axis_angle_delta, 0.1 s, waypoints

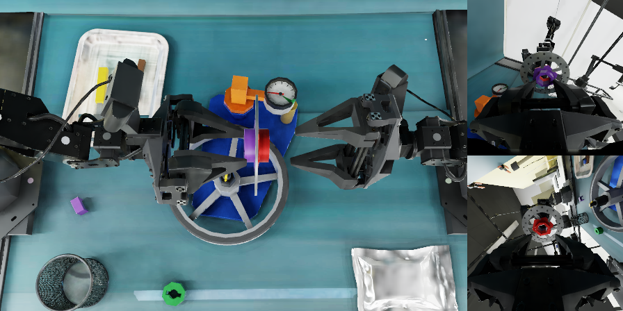R -2 -81 265, -1 100 1, -35 1 -94, 59. L -2 3 269, 0 -100 -1, -94 0 35, 42. Camera -163 5 775, 28 1 -96, 0 -100 -1

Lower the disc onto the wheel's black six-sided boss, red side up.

right position: -0.1 0.1 -0.2; rotation: -0.28 -0.59 0.75 0.6; gripper: 6.0
left position: 0.2 0.0 -0.3; rotation: -0.81 -0.47 -0.33 1.0; gripper: 0.0
